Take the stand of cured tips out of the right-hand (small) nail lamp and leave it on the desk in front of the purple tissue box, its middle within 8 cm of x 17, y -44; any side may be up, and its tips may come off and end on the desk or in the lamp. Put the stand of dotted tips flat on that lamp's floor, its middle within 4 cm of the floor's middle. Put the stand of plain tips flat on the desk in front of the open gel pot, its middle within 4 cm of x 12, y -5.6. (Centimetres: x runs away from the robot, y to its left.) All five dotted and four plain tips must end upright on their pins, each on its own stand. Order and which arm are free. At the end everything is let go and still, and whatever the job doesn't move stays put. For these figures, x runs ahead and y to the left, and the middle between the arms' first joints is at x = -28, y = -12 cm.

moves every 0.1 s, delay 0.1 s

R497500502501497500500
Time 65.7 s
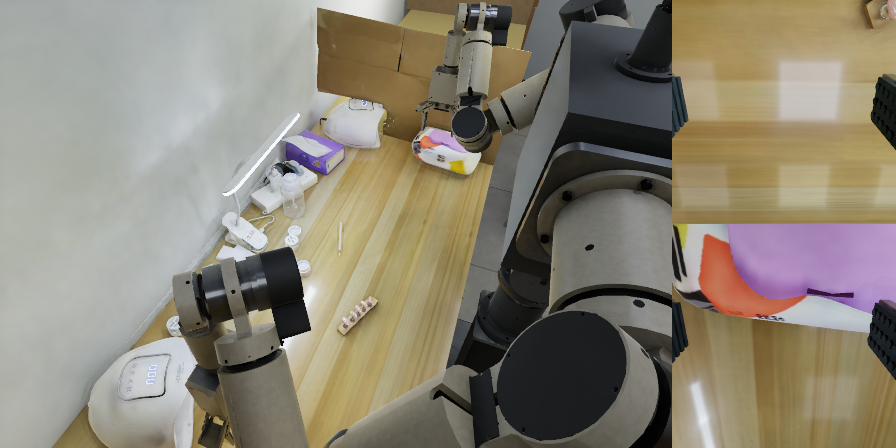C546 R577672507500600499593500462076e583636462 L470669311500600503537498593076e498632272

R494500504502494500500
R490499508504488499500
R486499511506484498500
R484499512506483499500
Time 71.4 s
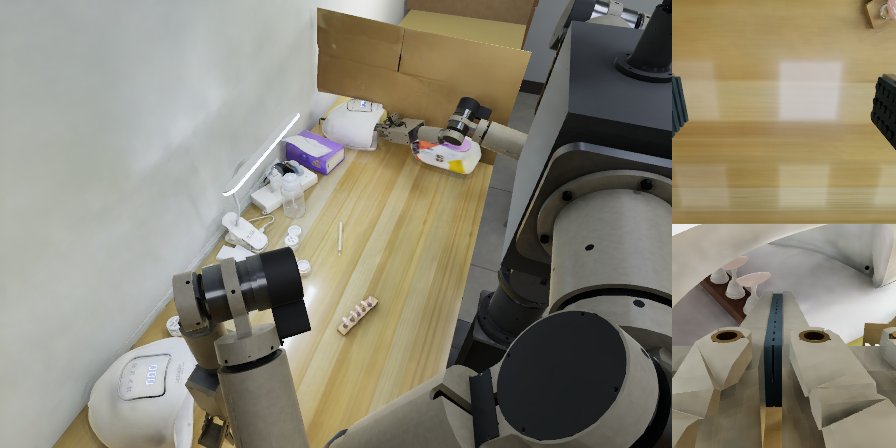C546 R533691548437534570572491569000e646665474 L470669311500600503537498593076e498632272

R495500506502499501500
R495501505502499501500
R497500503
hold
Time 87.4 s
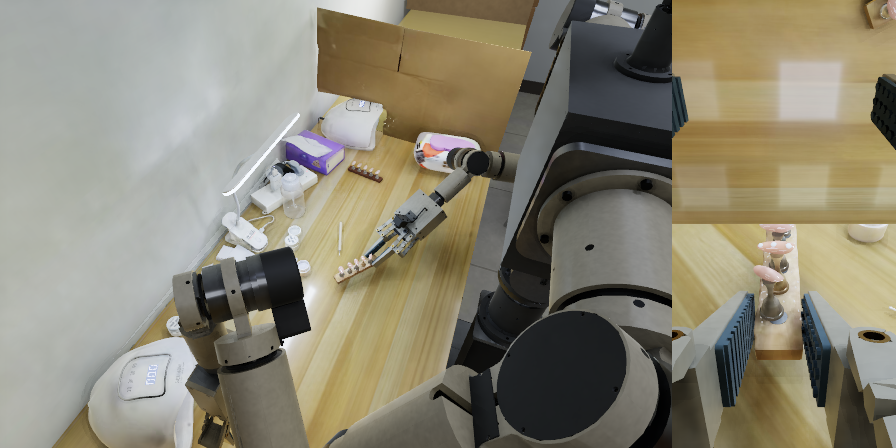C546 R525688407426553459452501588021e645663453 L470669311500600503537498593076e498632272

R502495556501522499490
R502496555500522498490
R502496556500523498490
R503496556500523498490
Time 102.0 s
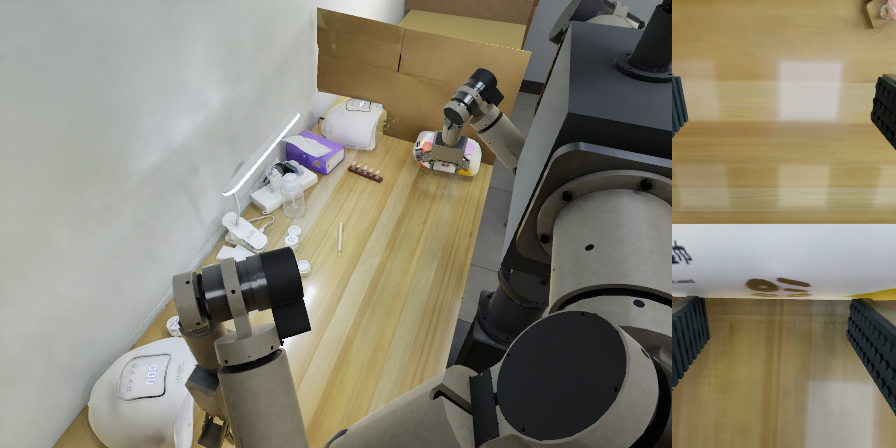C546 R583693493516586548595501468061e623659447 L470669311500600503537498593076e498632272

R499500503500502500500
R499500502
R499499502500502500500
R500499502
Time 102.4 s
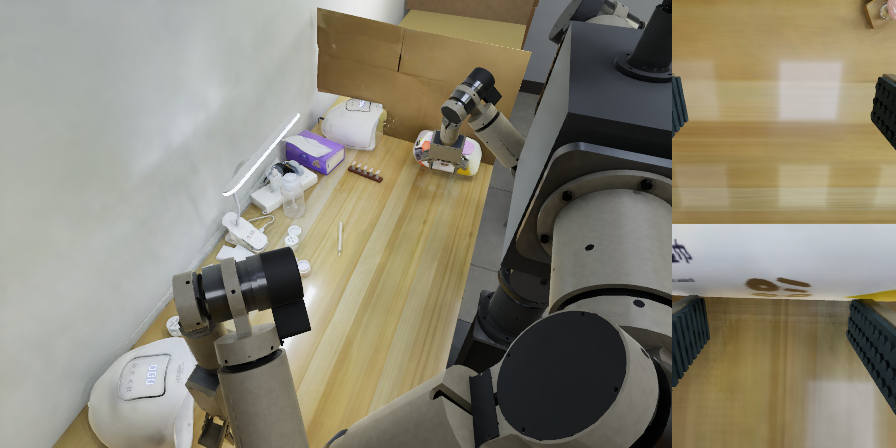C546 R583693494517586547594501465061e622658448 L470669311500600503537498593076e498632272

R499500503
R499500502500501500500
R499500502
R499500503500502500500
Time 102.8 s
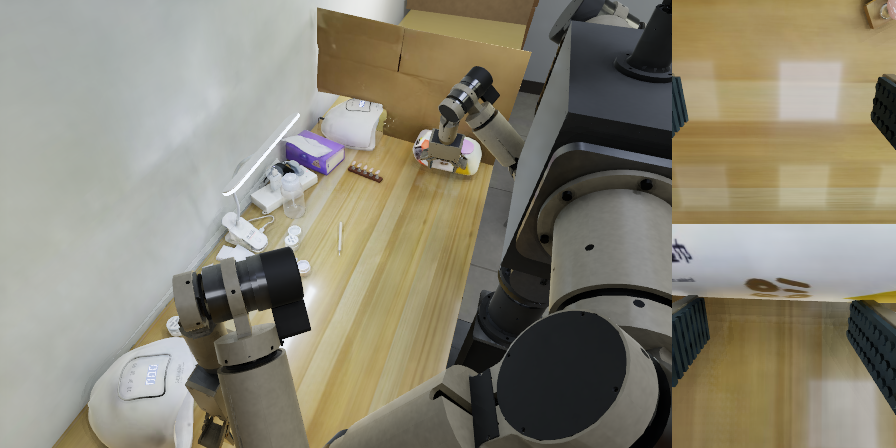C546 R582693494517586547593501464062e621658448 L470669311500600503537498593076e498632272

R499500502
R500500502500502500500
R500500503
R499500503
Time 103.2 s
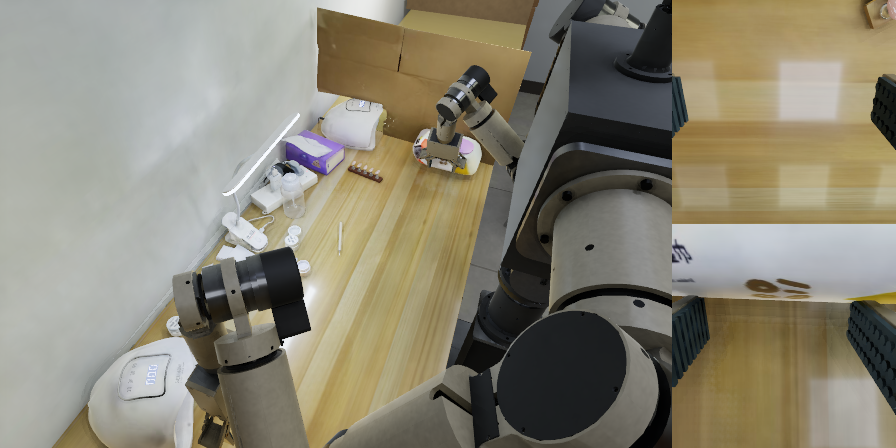C546 R582693495519587546592501461062e619658449 L470669311500600503537498593076e498632272

R499500502500501500500
R499500502
R499500502500502500500
R499500502
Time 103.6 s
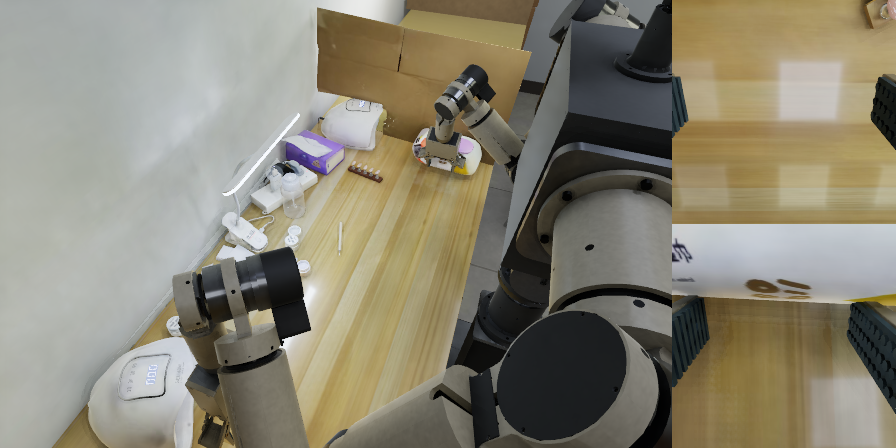C546 R582693496520587546591501460062e618658449 L470669311500600503537498593076e498632272

R499500503500502500500
R499500503
R499500502501501500500
R499500502500502500500
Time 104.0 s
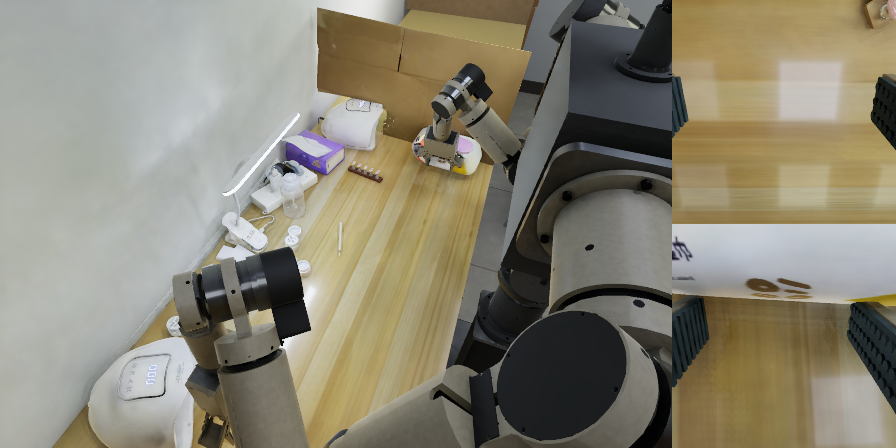C546 R581693497520587546591501458062e617658450 L470669311500600503537498593076e498632272

R499500502
R499500502
R499500502500501500500
R499500502501502500500
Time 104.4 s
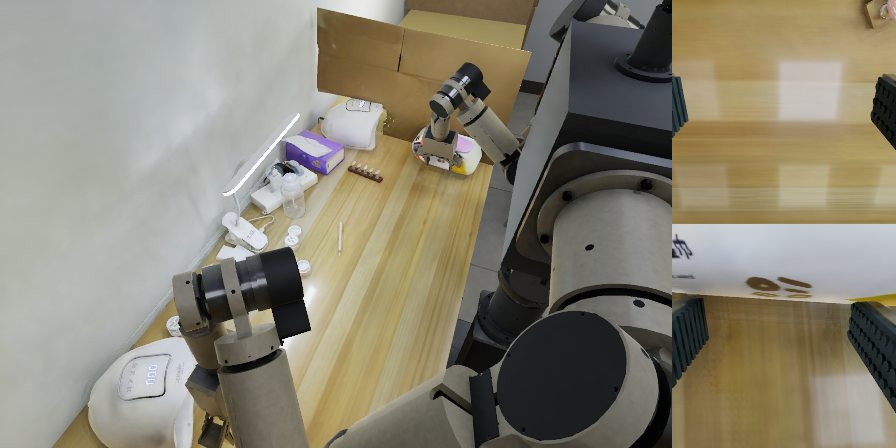C546 R581693497521587545590501456062e616657450 L470669311500600503537498593076e498632272

R499500503
R498500503500501500500
R498500502500502500500
R500500500500500500500
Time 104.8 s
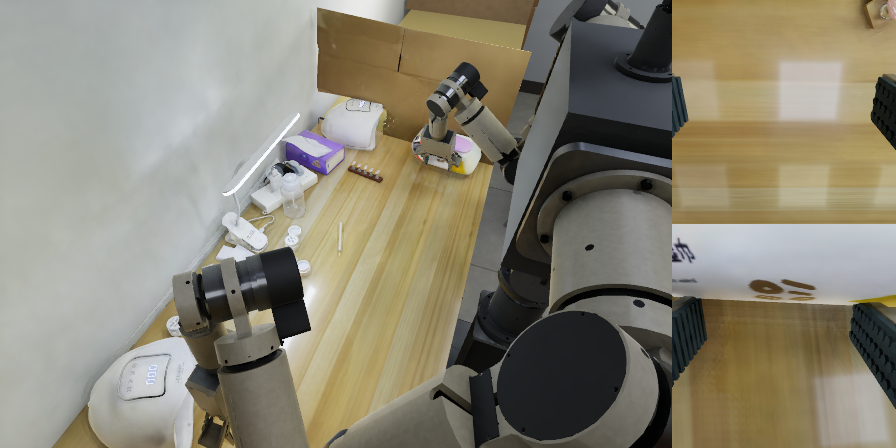C546 R580693498523586545589501454064e615657451 L470669311500600503537498593076e498632272

R500500500500500500500
hold
hold
hold
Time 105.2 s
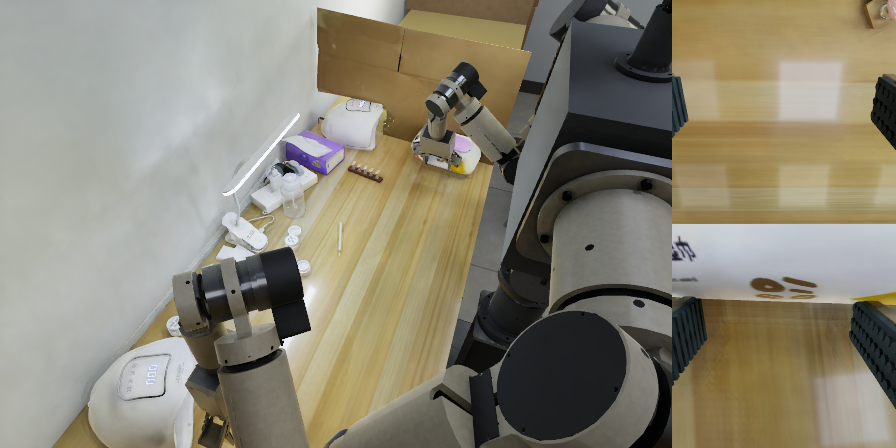C546 R580693498523586545588501453064e613656450 L470669311500600503537498593076e498632272

hold
R497496494
R494493488
R487483487500499499500
R482474486500498499500
R480474492500496501500
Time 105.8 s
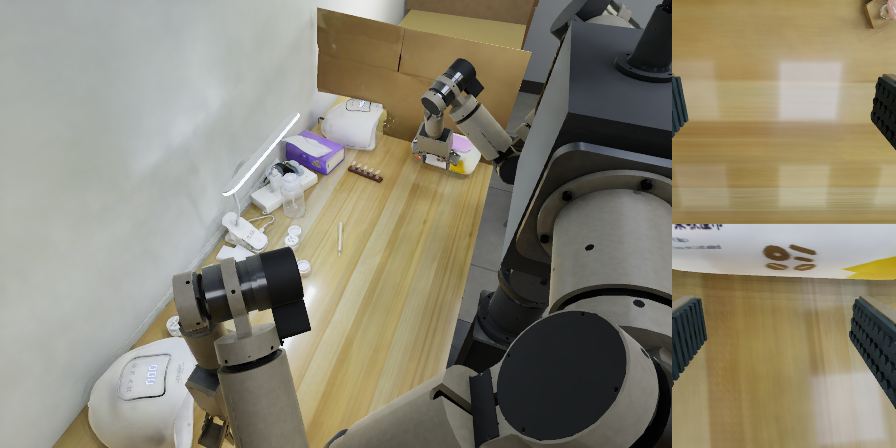C546 R576687493524586545589500454064e609654449 L470669311500600503537498593076e498632272

R481476498500495501500
R487482501500497500500
R491487502500498500500
R495494501e495495496
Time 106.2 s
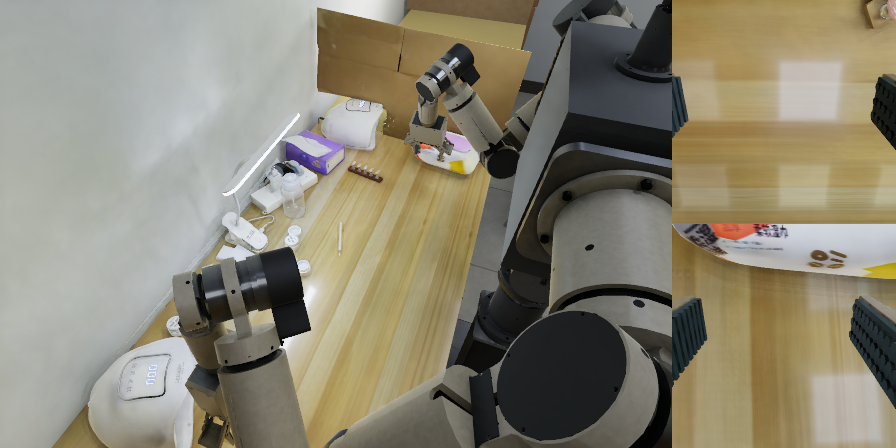C546 R569677493520586546591500460064e601650449 L470669311500600503537498593076e498632272

Re500497494
hold
hold
hold
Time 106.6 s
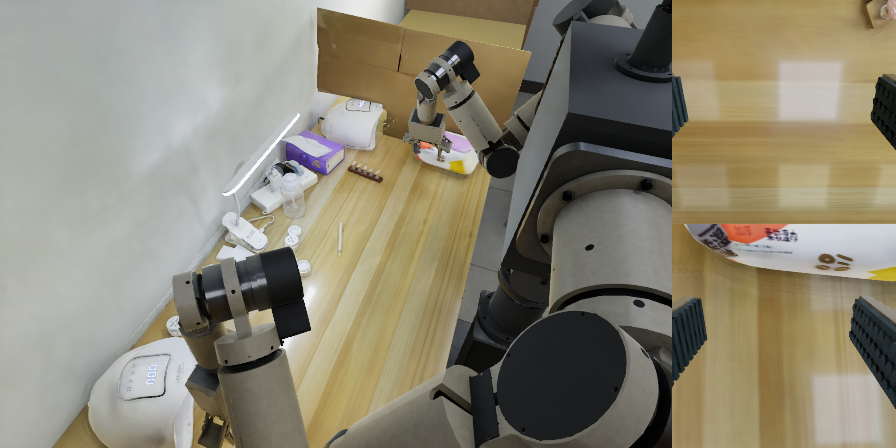C546 R569677493520586547592500460064e600649448 L470669311500600503537498593076e497632272

L500500506499503501500
L501501511499506502500
L502501521501511503500e493491498
L502502529502515504500e491488498
L502503532502518505500
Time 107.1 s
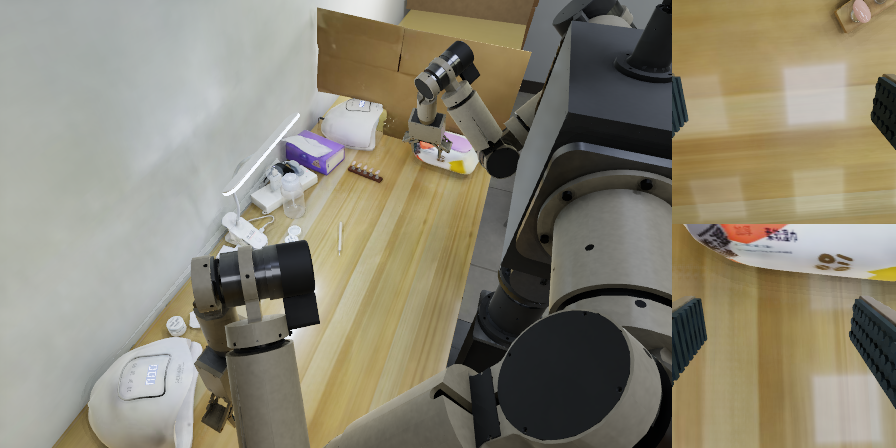C546 R569677493520586546592500460064e600649448 L470670320496600504551499586076e496630274

L502503536503520504500
L501503536503522504500
L500504534503522504500
L499505531504521503485
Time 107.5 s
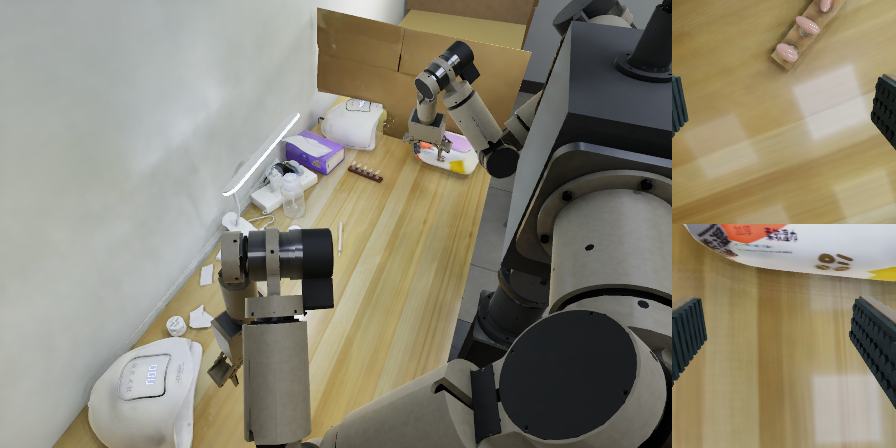C546 R569677493520586546592500460064e600649448 L471671336491599511576500565076e494628277

L498505529504521503485
L498506526504521503473
L497506525504521502482
L496506521503519501488
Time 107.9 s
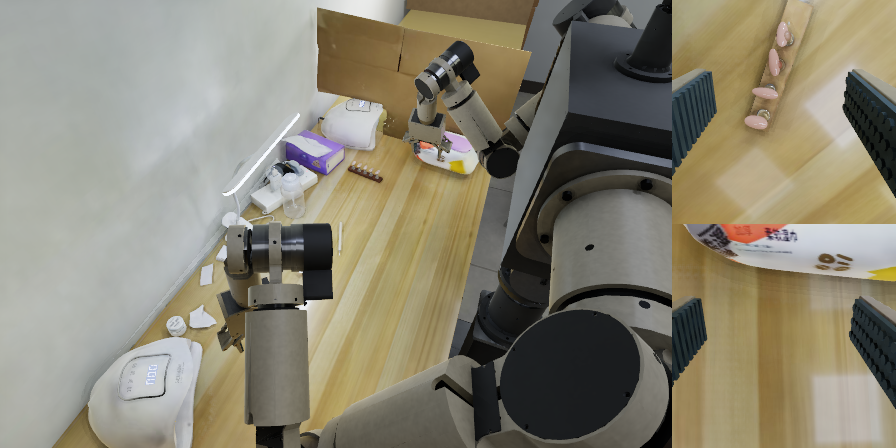C546 R569677493520586546592500460064e600649448 L470674348493598520593500536048e494627280

L496505520503518501500
L497504515503515501500
L497504512502512500500
L498503508501508500500
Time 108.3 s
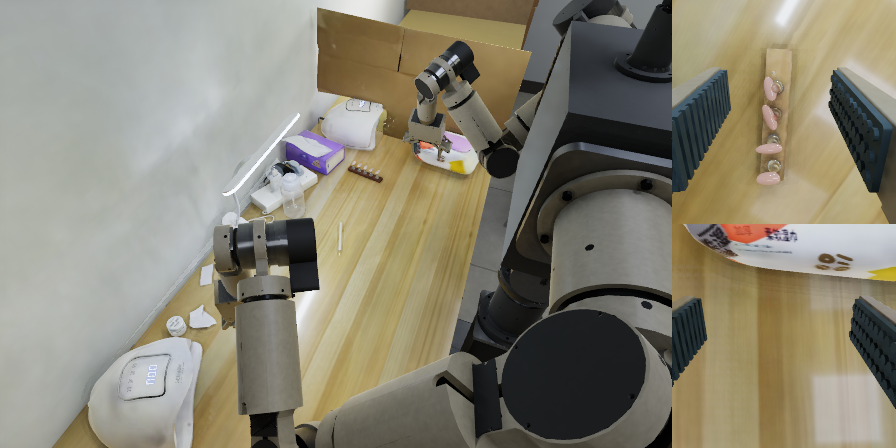C546 R569677493520586546592500460064e600649448 L468676355497597525599499513045e493626281

L499501506501505501500
L499501503
hold
hold
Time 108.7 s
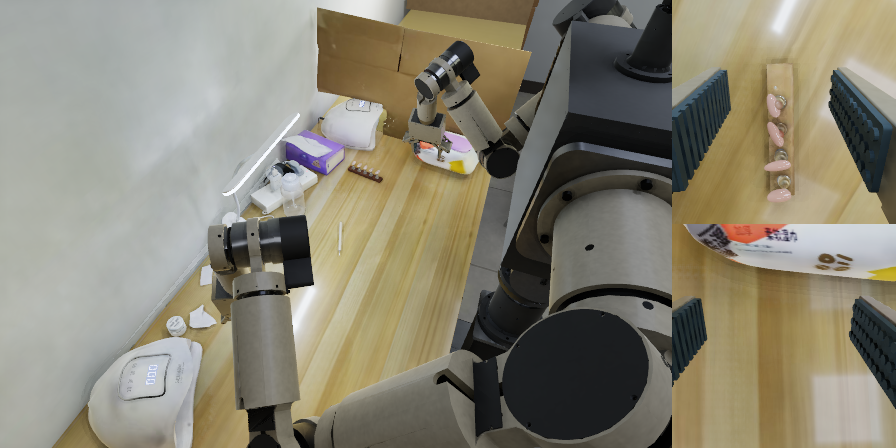C546 R569677493520586546592500460064e600649448 L468676357498596526600500509045e493626282

hold
L500507501
L500514501500499499500
L500526501
L499534502500499500500
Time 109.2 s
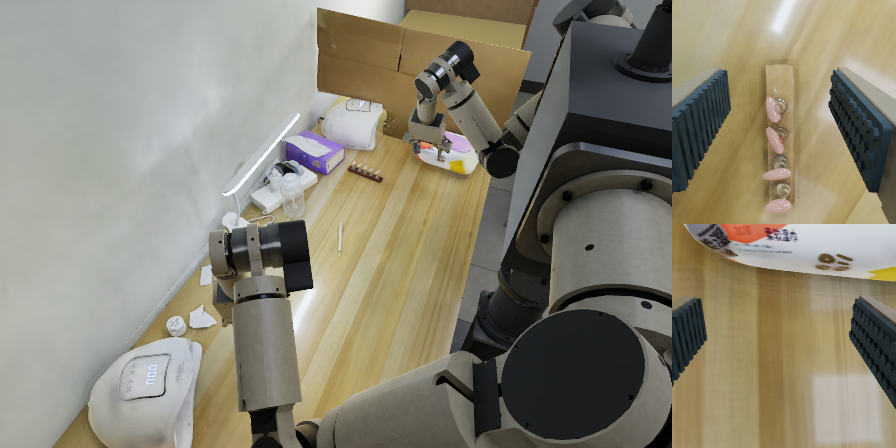C546 R569677493520586546591500460064e600649448 L468683357498596527600500509045e494628282

L500532504
L501529507
L501521505
L501514503
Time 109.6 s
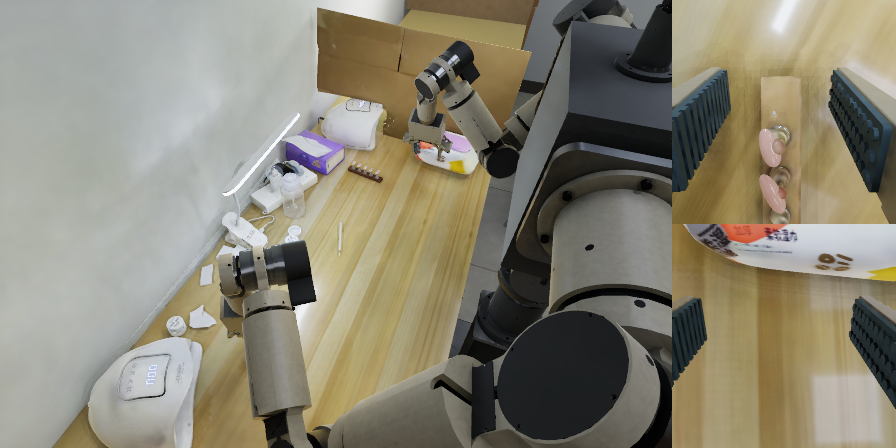C546 R569677493520586546591500460064e600649448 L467694359498596527599500510045e497633283

L500507502
hold
hold
hold
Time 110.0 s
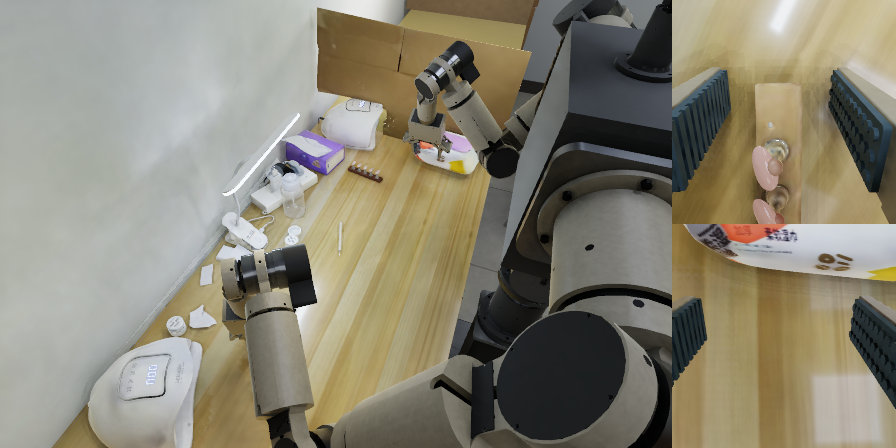C546 R569677493520586546591500460064e600649448 L467697360498596526599499510045e498634284

L500500500500500500464
L500500500500500500464
L500500500500500500475
L500500500500500500490
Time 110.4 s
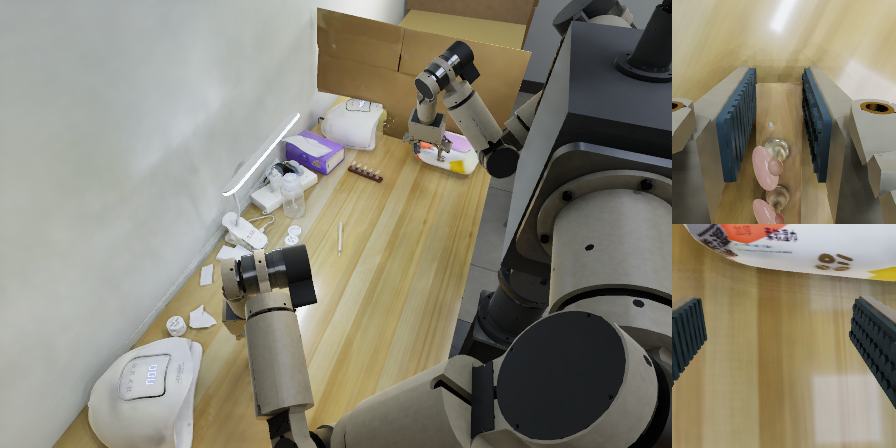C546 R569677493520586546591500460064e600649448 L467697360498596526599499510021e498634284

L500500500500500500490
L500500500500500500490
L503497503
L505494507
L509490514500502500490
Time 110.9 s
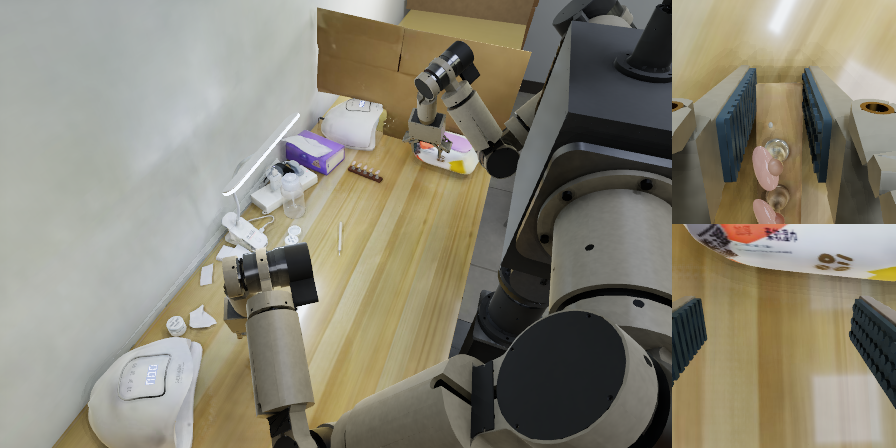C546 R569677493520586546591500460064e600649448 L469695361498596526599499510021e498633286

L514487520500503500490
L522486530501504500490
L528486538501505500490
L532489542500505500490e513503541
